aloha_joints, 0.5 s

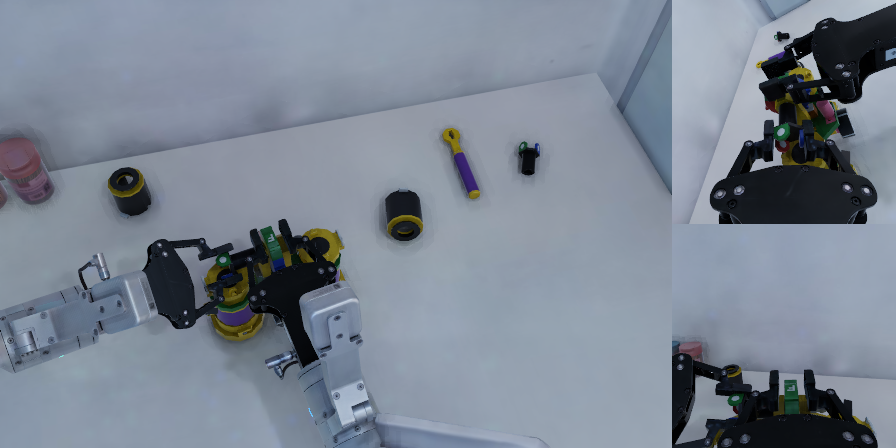R joints 44 23 -83 -85 40 -20 -55, 572 -18 150, 97 19 13, 19 -98 0, 23. L joints -57 34 69 -58 -32 -29 -42, 567 37 128, 30 -93 -22, -85 -15 -50, 25. Camera 205 -3 744, 53 -12 -84, -21 -98 0
[-1.000, 0.595, 1.202, -1.016, -0.564, -0.510, -0.738, 0.35, 0.763, 0.410, -1.442, -1.491, 0.705, -0.349, -0.967, 0.33]

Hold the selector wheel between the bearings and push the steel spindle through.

[-1.000, 0.596, 1.202, -1.017, -0.563, -0.510, -0.738, 0.00, 0.760, 0.456, -1.444, -1.595, 0.695, -0.310, -1.011, 0.39]
